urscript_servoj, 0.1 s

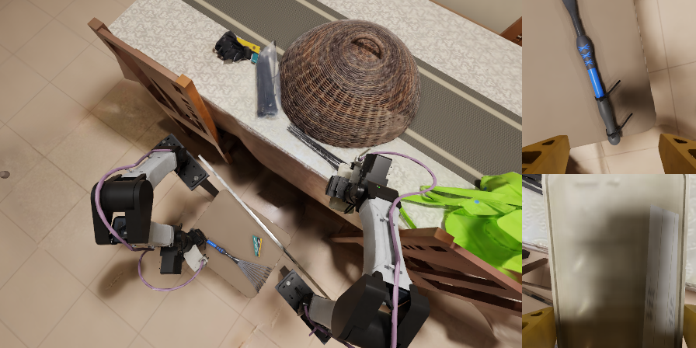R joints 27 101 67 -42 0 -1, 322 -145 54, 21 11 -97, 47 -88 0, 77. L joints -131 126 40 5 -8 -39, -176 73 -144, 0 -22 -98, -100 2 0, 59. Camera 35 -62 809, 17 18 -97, 74 -68 0
servoj([0.4708, 1.7604, 1.1620, -0.7323, -0.0079, -0.0212]) # right
rq_move(46) # right
servoj([-2.2890, 2.1939, 0.7065, 0.0910, -0.1459, -0.6874]) # left
rq_move(95) # left

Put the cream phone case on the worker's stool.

servoj([0.5556, 1.6228, 1.0334, -0.6877, -0.0223, -0.0632]) # right
rq_move(74) # right
servoj([-2.3515, 2.0678, 0.7126, -0.1381, -0.0585, -0.6230]) # left
rq_move(93) # left
